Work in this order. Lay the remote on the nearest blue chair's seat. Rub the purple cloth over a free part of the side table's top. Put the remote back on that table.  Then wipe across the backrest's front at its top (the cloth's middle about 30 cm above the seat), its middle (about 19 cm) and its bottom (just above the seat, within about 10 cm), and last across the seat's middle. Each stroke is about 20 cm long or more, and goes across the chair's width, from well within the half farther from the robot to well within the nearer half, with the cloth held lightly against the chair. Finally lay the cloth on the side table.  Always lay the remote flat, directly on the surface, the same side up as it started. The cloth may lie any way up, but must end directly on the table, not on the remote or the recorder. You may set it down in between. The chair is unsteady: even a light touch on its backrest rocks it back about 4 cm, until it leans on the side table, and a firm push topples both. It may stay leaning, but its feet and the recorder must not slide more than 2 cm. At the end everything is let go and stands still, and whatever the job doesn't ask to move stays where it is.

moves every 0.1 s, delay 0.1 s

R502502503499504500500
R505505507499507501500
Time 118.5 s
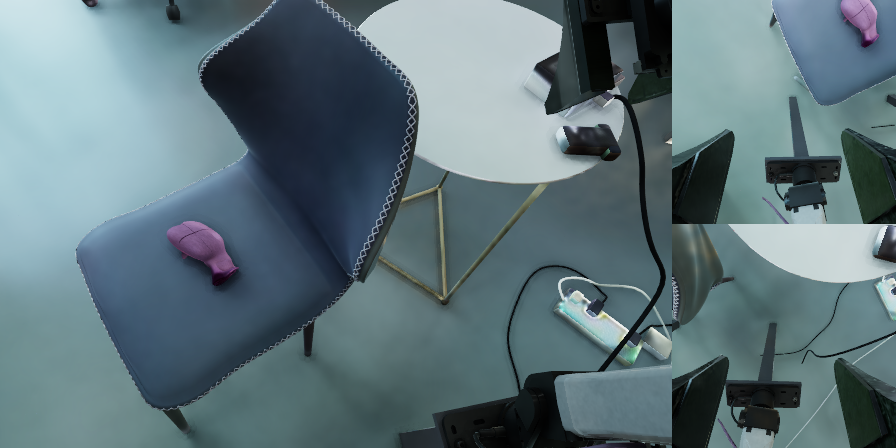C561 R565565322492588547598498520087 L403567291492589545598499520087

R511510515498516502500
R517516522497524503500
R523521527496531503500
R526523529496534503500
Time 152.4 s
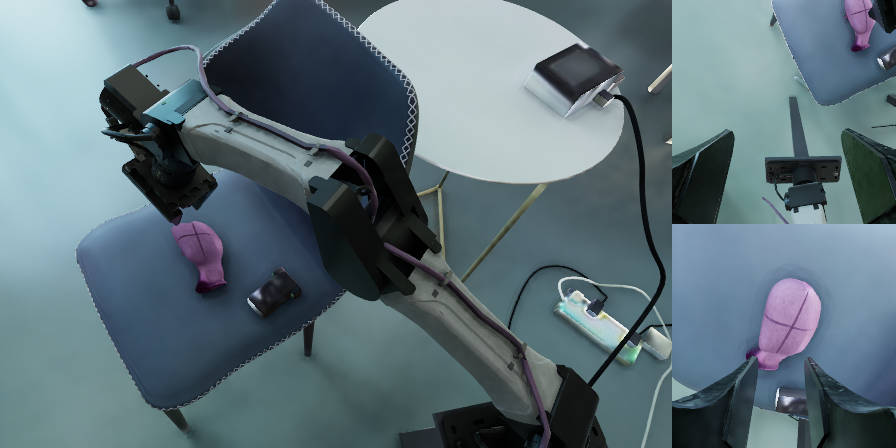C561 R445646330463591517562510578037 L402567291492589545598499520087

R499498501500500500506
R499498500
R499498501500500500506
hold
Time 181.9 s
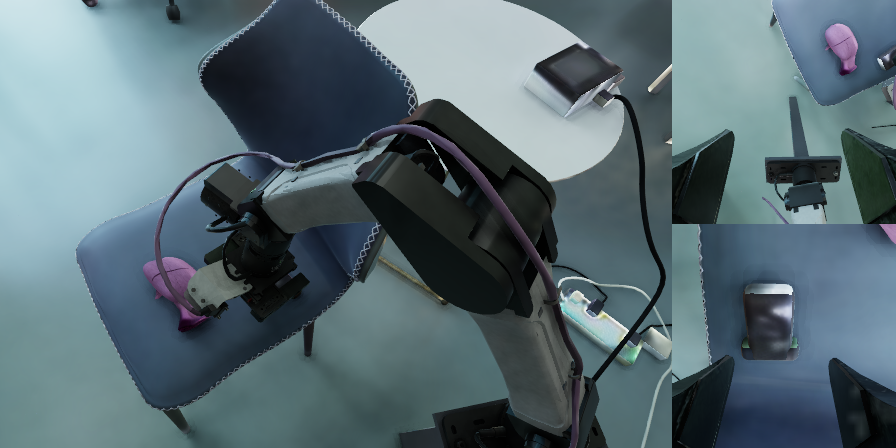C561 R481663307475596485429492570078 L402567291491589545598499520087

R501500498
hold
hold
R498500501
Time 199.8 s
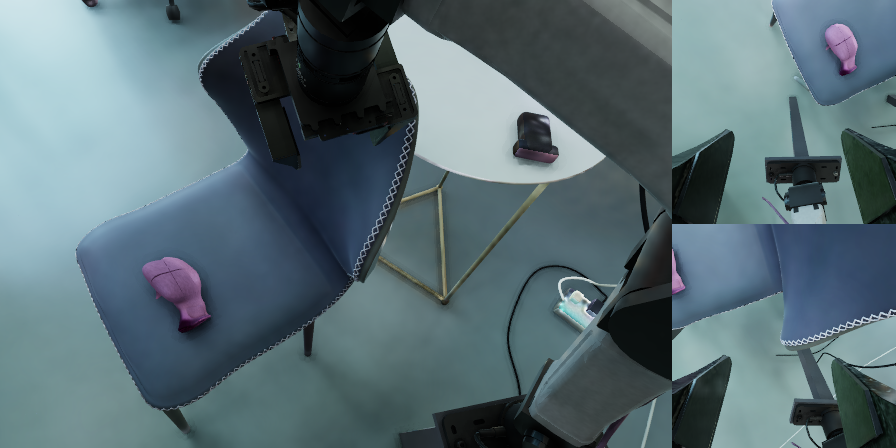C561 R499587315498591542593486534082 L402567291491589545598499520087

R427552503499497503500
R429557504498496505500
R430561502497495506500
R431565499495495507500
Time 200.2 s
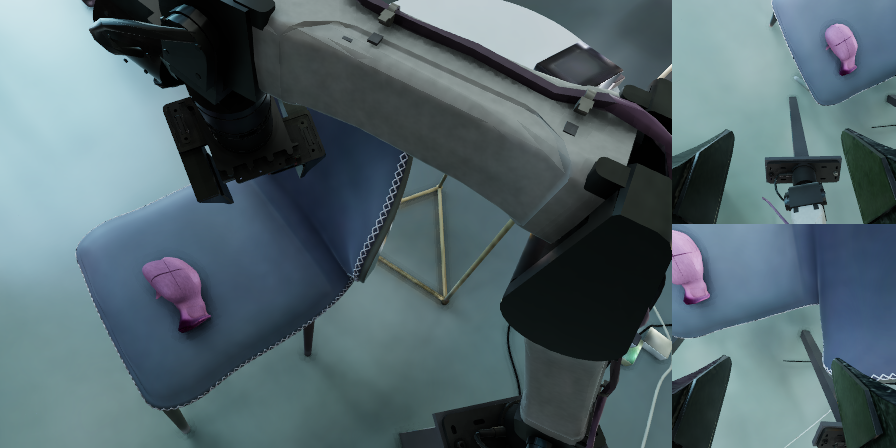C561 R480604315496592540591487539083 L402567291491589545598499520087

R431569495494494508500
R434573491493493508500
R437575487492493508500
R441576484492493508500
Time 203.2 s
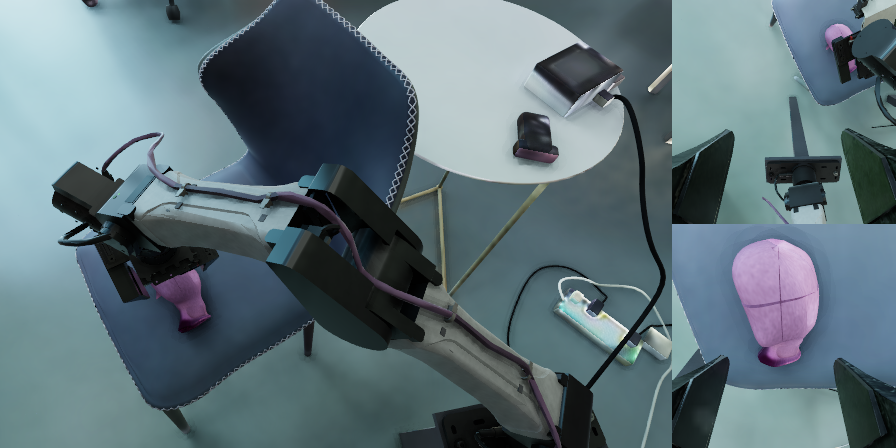C561 R445655304480595523583504556086 L402567291491589545598499520087

R488526506501488500500
R486537510501490500500
R489542512500493500500
R490536511500495500500
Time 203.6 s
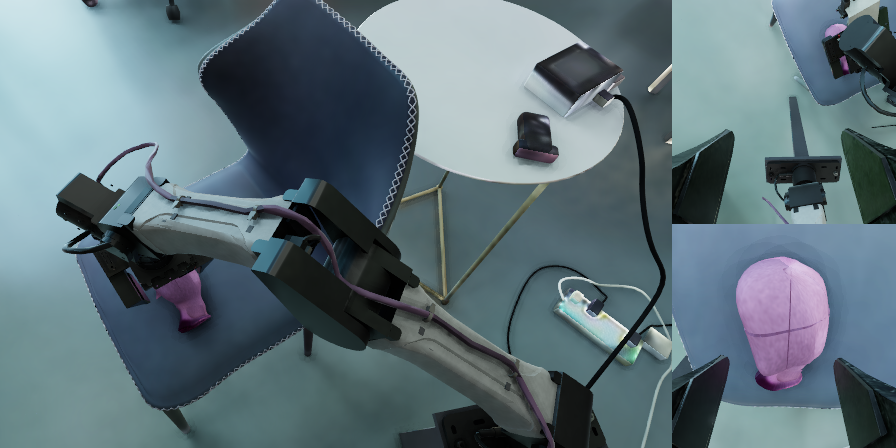C561 R441666306479595521578503562086 L402567291491589545598499520087

R492528511501496501500
R495519510501497501500
R497515508
R497508507
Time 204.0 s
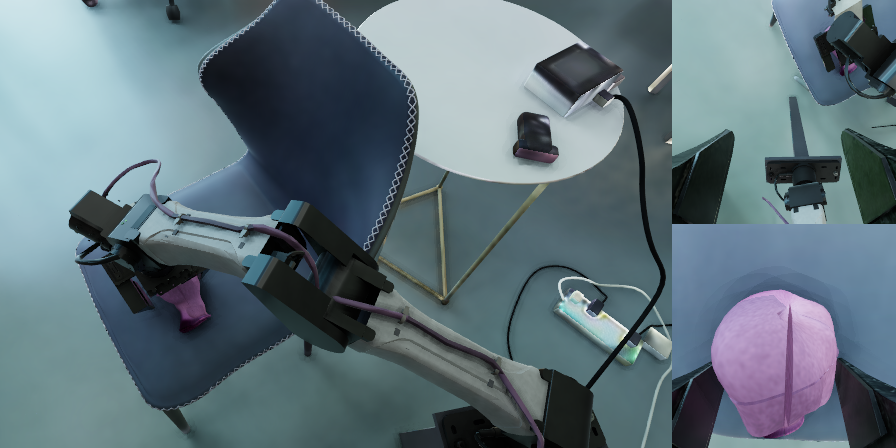C561 R439675307479595521577503564086 L402567291491589545598499520087

R499504506
R500504505500498501495
R500504505500498501495
R500504505500498501492
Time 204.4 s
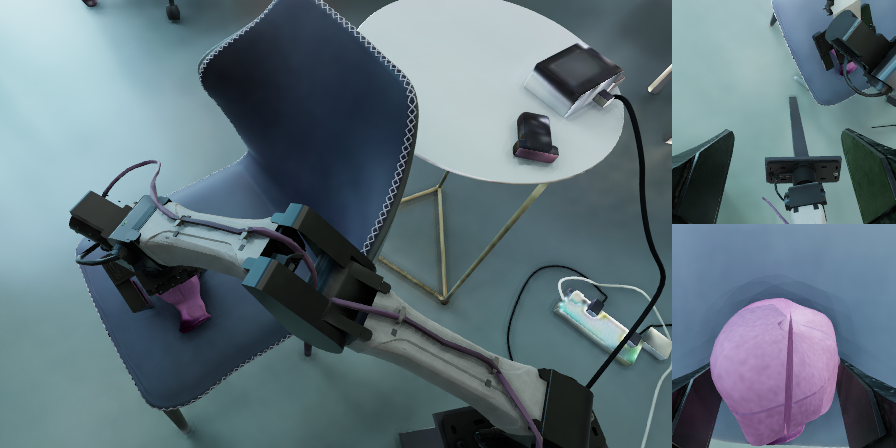C561 R439675308478595521577503564083 L402567291491589545598499520087

R500504504500498501492
R500504503500499501492
R499504502500499501492
R499504501500499500492
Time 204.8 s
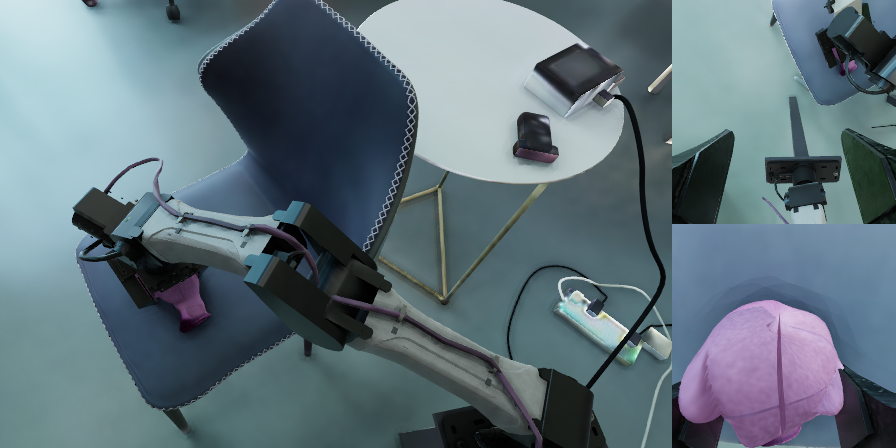C561 R439675309478595521576504565072 L402567291491589545598499520087

R499504500500500500492
R499503499500500500492
R500503498500500500492
R500503498500500500492
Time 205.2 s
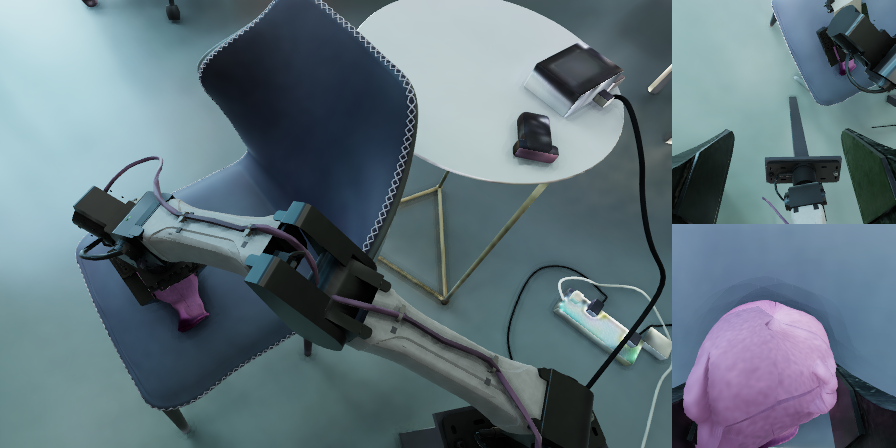C561 R438676309477595521576504565067 L402567291491589545598499520087

R501503498500500500495
R501503498500500500495
R501503498500500500506
R501502498
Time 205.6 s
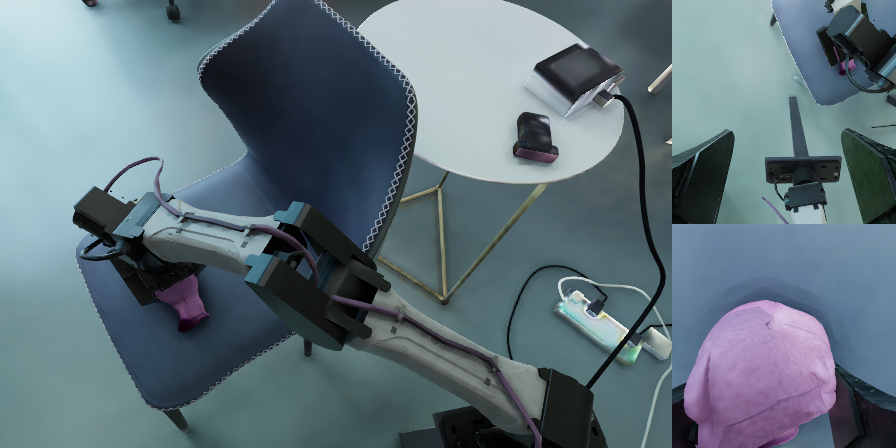C561 R438676309477595521576504565067 L402567291491589545598499520087

R501502499
R501502499
R501494499
R501487499
R500477499
R499467499
R499446500501500501500
R498424500
R498409500502501503500
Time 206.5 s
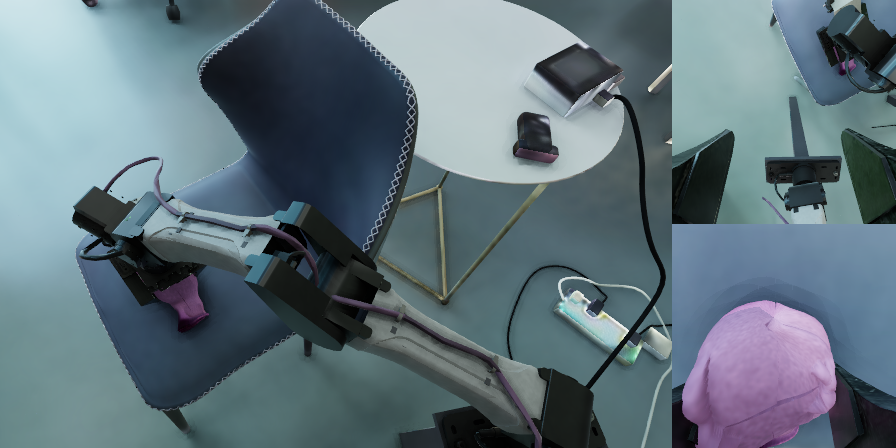C561 R439675309478595520576504565067 L402567291491589545598499520087

R497397501502501504500
R498404500502501505500
R500419499502500504500
R506442497
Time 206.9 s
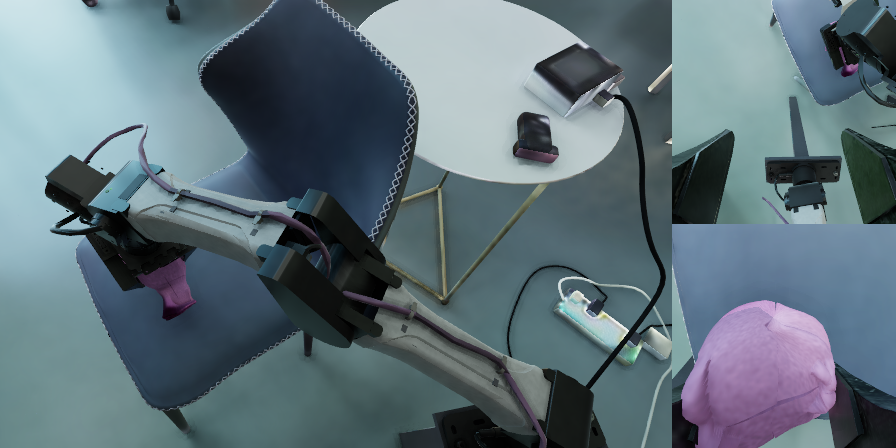C561 R436656310473594522576506565067 L402567291491589545598499520087

R507456496
R507461497
R505461497
R503461498
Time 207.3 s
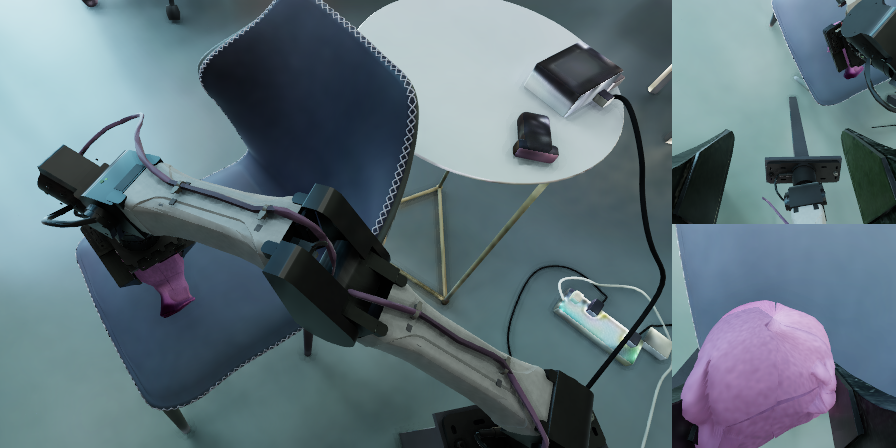C561 R437655310475594521576505565067 L402567291491589545598499520087

R503460498
R502462499
R500465500
R498475501
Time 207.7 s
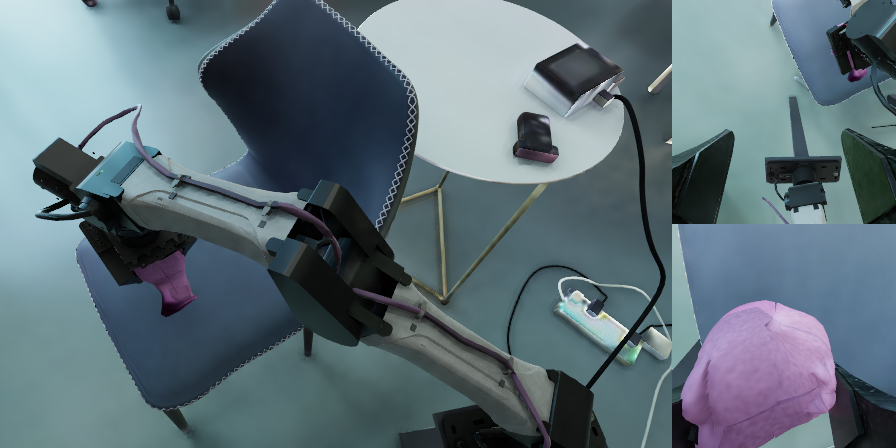C561 R439648309475595521576505565067 L402567291491589545598499520087

R499489501
hold
R503507500
R502506500
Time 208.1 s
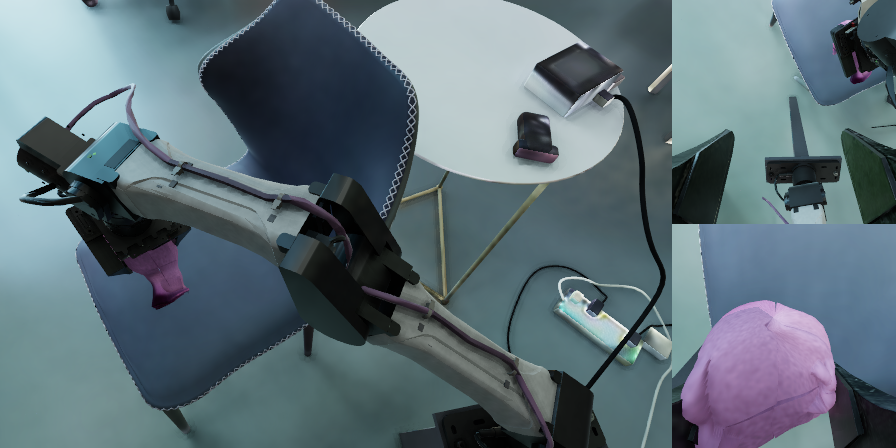C561 R438644309474594522576506565067 L402567291491589545598499520087

R501506500
R500506500
R500506500
R500506500
R500506500
R500506500
R500506500
R500505500
R500505500
R500505500
R500505500
R500505500
R502502506503498499504
R503498511506496499500
R507489524514491498500
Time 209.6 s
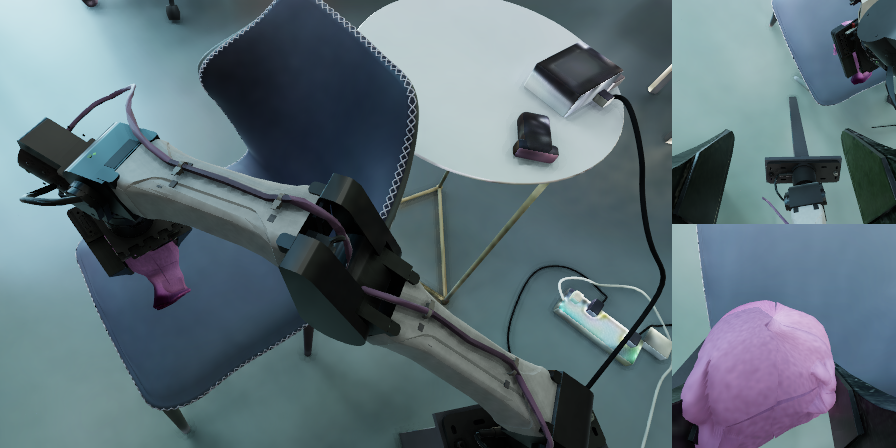C561 R438645309474594522575506566066 L402567291491589545598499520087

R512477537522486497500
R515458550529483497500
R512434561535482499500
R510419567538482501500
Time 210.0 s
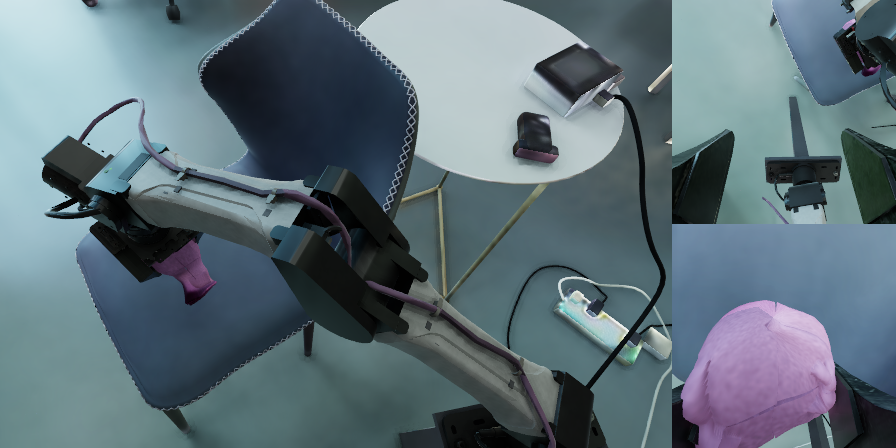C561 R445648317479592532563488577066 L402567291491589545598499520087

R513418566540481499500
R518424564539481496500
R520429564539482494500
R519429565539482494500
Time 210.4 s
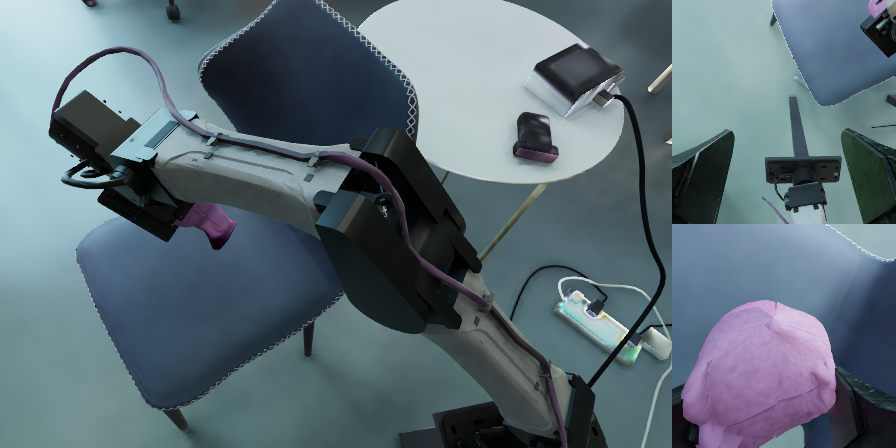C561 R451633332473581553545462581066 L402567291491589545598499520087

R519427566539481494500
R517423567539481495500
R514419566540480497500
R513417562540481497500
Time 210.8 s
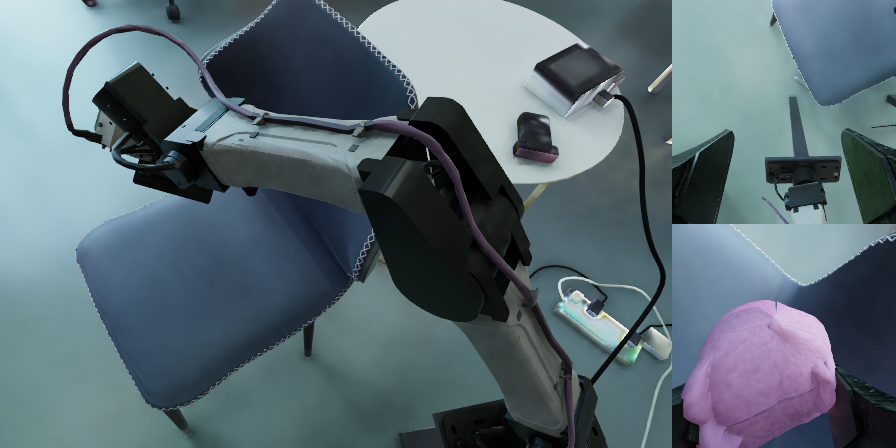C561 R459624349468567567524437574066 L402567291491589545598499520087

R512416557540482497500
R509418547537484499500
R507421537534486500500
R503428526528489501500
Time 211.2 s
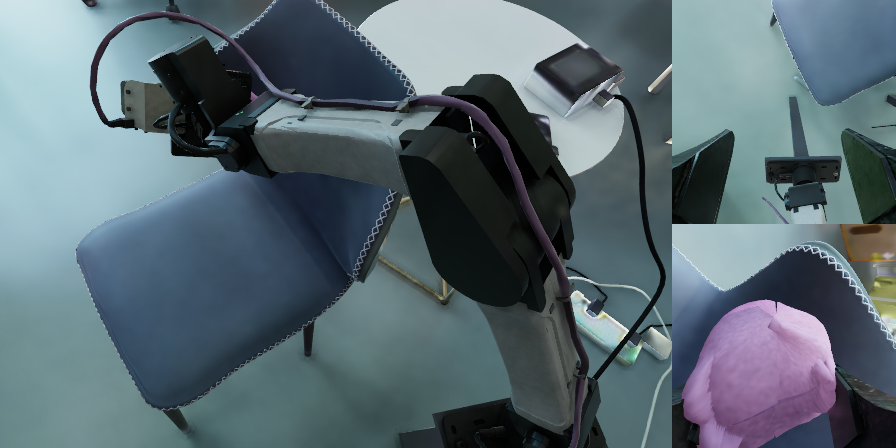C561 R465614364462549578507417556066 L402567291491589545598499520087

R500434518524491503500
R497442511518493505500
R498450507513496506500
R498454505511497507500
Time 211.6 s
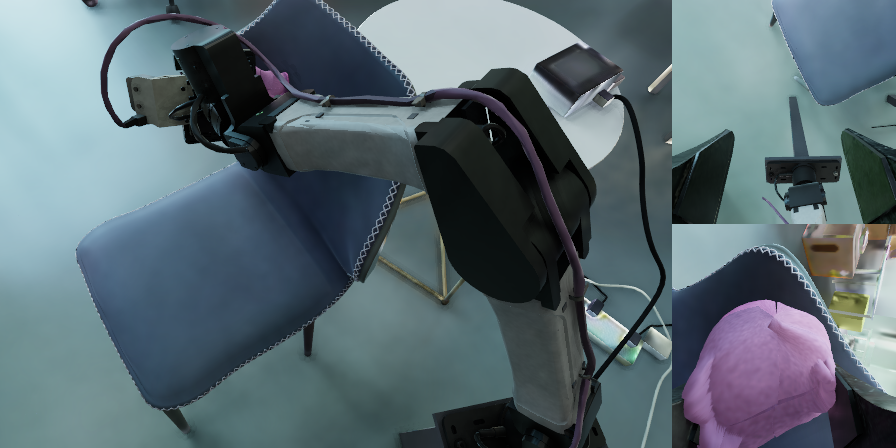C561 R465608368457541581500411546066 L402567291491589545598499520087

R499456504509498507500
R500457504509499508500
R501458504508499508500
R501461503507500507500
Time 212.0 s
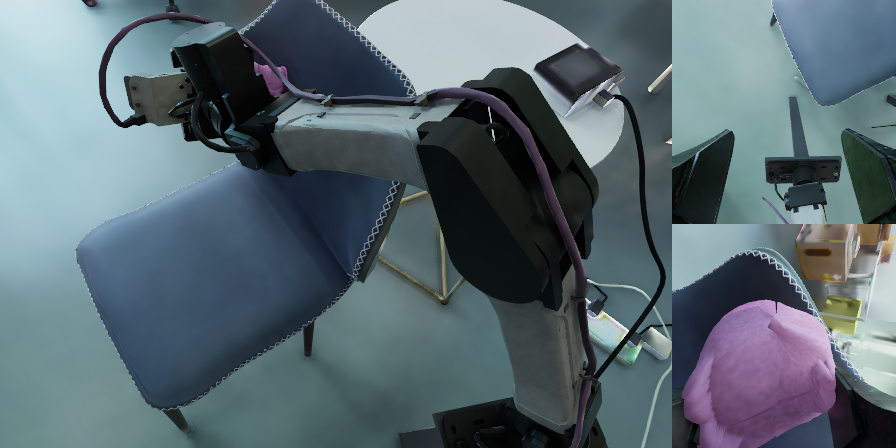C561 R465604368456538581501409542066 L402567291491589545598499520087

R500472502505500505500
R499489501502500502500
R499502500
R499507500
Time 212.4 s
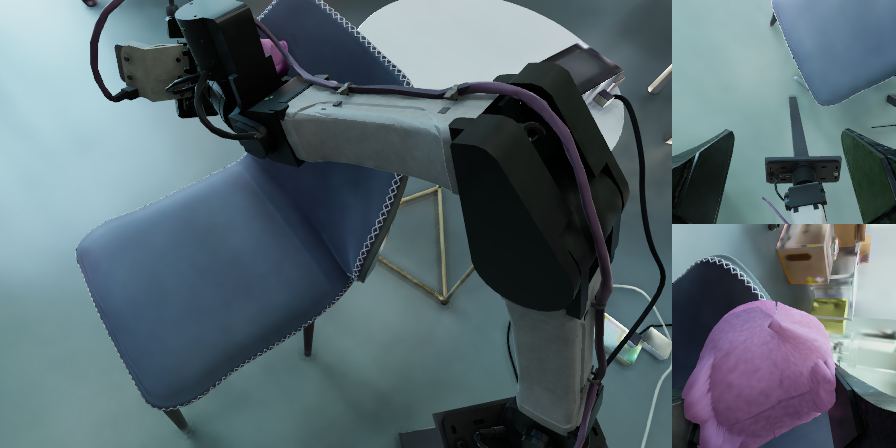C561 R465595369454530583507408537066 L402567291491589545598499520087

R499507500
R499507500
R499507500
R499506500
R499506500
R499506500
R499506500
R499506500
R499505500
R499504500
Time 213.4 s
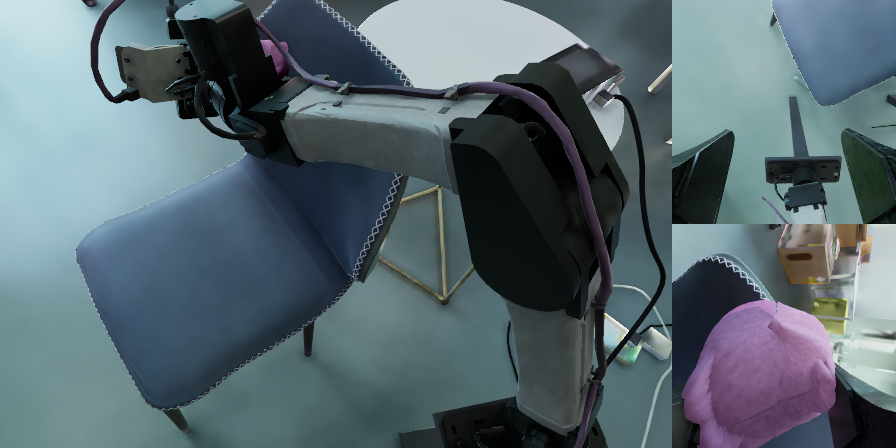C561 R465596369454531583506408538066 L402567291491589545598499520087

R499504500
R499503500
hold
hold
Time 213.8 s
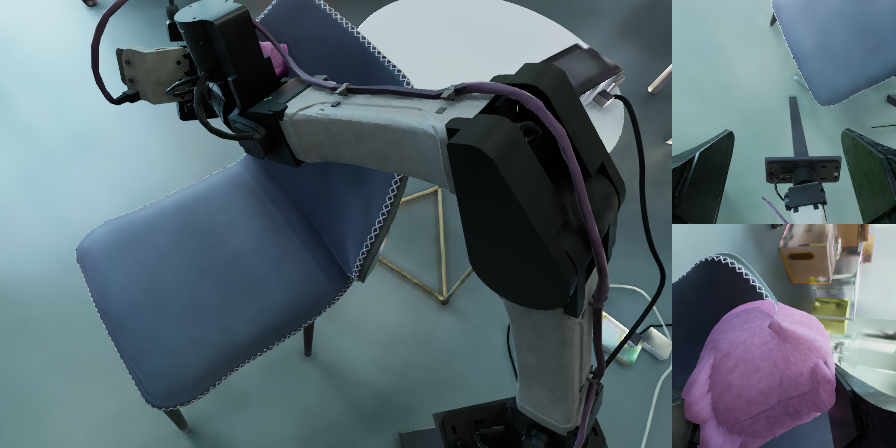C561 R465597369454532583505408539066 L402567291491589545598499520087

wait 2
R503502508500499501500
R506505515
R511508524499498501500
R516509530499498502500
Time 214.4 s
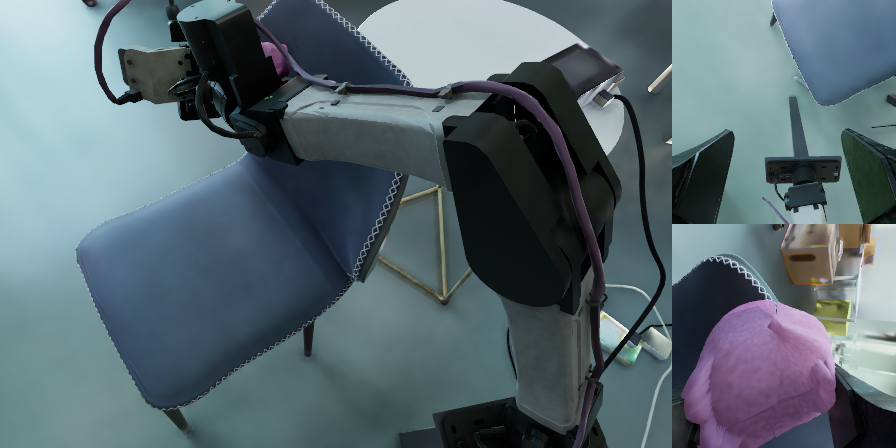C561 R466599372454533582505408540066 L402567291491589545598499520087

R519506528499498503500
R519503523500498504500
R525503522500500504500
R529504522500501504500
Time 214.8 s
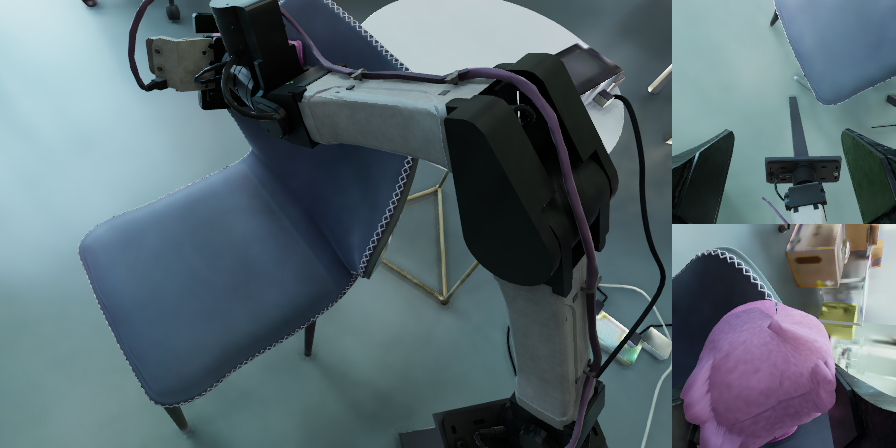C561 R471601379451534580506410542066 L402567291491589545598499520087

R534505513502505502500
R536508503504507500500
R544511494505512497500
R557511492504517495500
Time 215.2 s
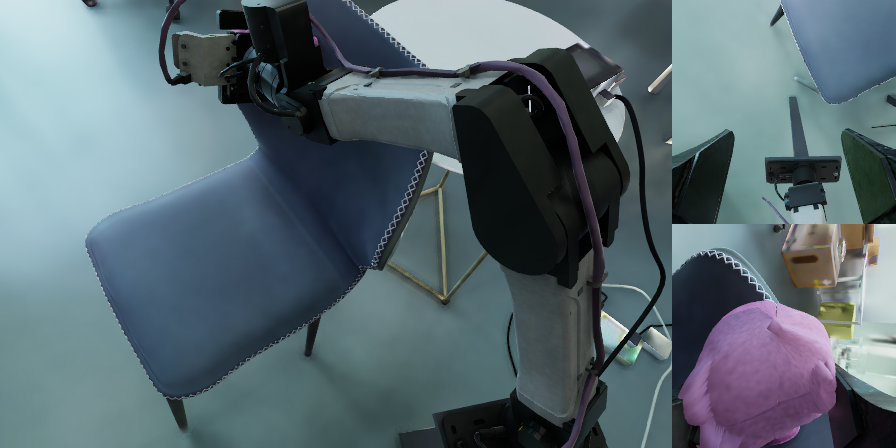C561 R476603381451531581508408539066 L402567291491589545598499520087

R567508486504523494500
R573504482504527495500
R572497474505529496504
R565485468506530499500
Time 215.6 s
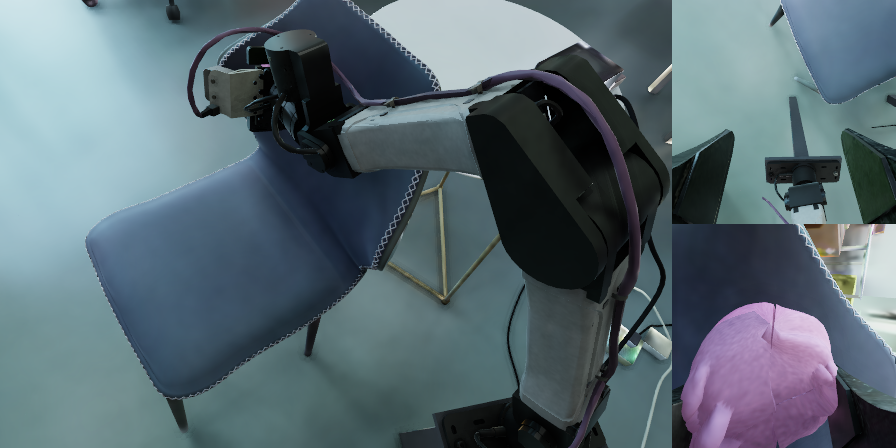C561 R493612374469536588505408539064 L402567291491589545598499520087

R558476462507530503500
R553473457507531505500
R551476453505531507500
R550482449502531508500
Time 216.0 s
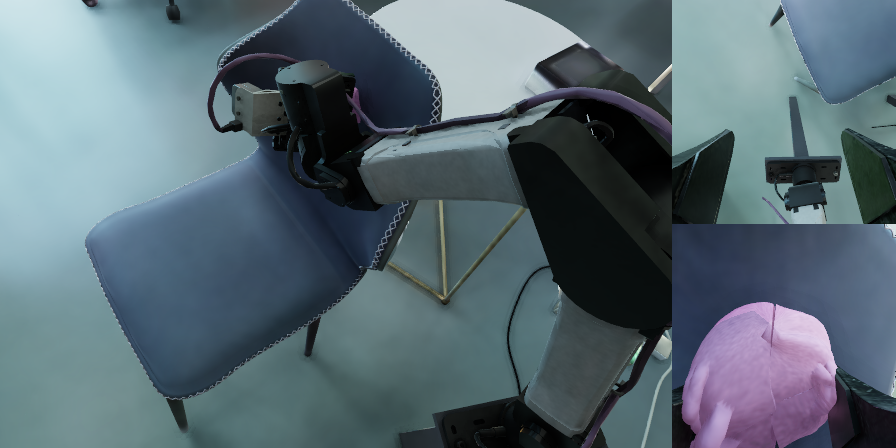C561 R506608363490533594514407534064 L402567291491589545598499520087

R546487445499529508500
R544492442498528509500
R540495445497526508500
R539498448497524507500
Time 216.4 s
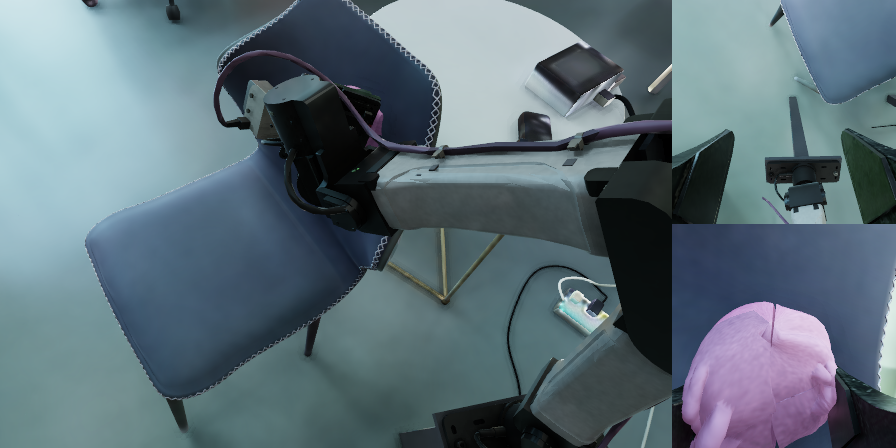C561 R513604349507535593530410532064 L402567291491589545598499520087

R536500458498520505500
R532498466500516503500
R527497476501512501500
R523498482501509499500
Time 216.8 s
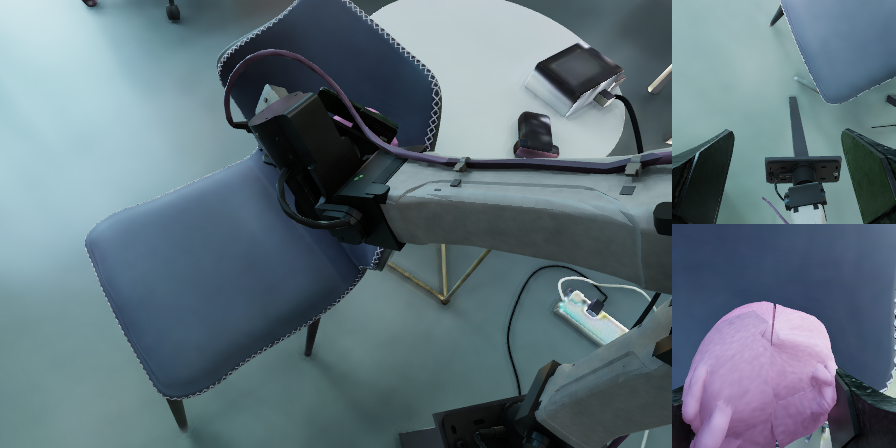C561 R518605340517539591539413530064 L402567291491589545598499520087

R520497487501507498500
R518496489502506498500
R516495490502505498500
R516494490502505498500
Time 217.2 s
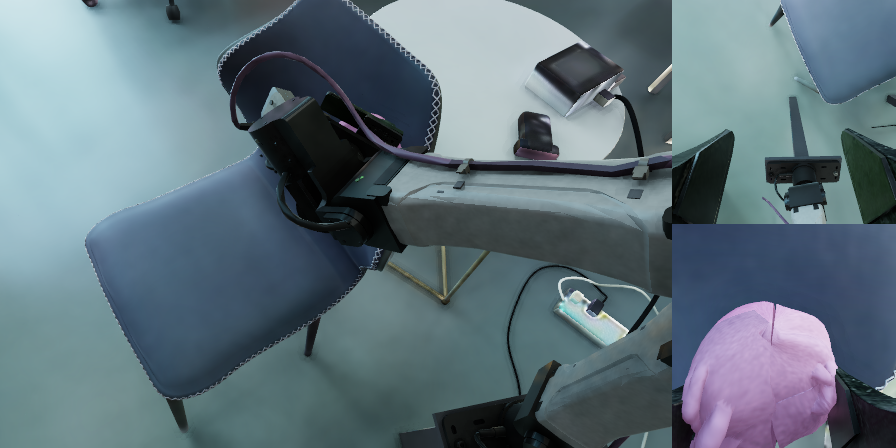C561 R520605339519539590540413529064 L402567291491589545598499520087

R513495492502504498500
R510496495502503498500
R507499497501502497500
R504501499
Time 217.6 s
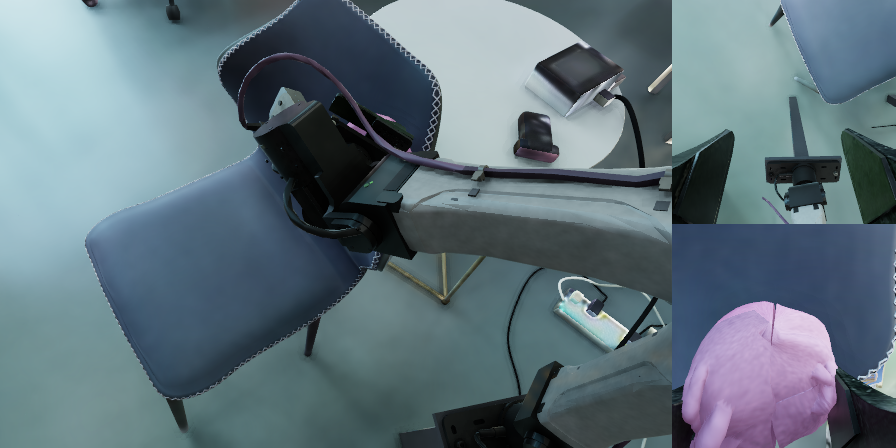C561 R522604337522537590540412526064 L402567291491589545598499520087

R503501500
R502501500
R501502500
hold
